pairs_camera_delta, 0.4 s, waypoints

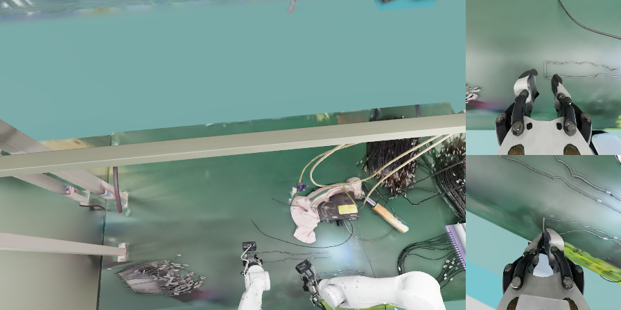R 356 636 1315, -31 25 92, 86 -34 38, 2. L 100 545 1397, -4 -5 100, 100 -8 3, 26. Camera 1628, 0 -38 -93

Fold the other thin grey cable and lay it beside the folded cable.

R: position x=-32 y=+26 z=+52 rotation rx=-0.9 ry=+0.9 rz=+6.6 grip=-2 | L: position x=+0 y=+0 z=+0 rotation rx=+0.0 ry=+0.0 rz=+0.0 grip=+1
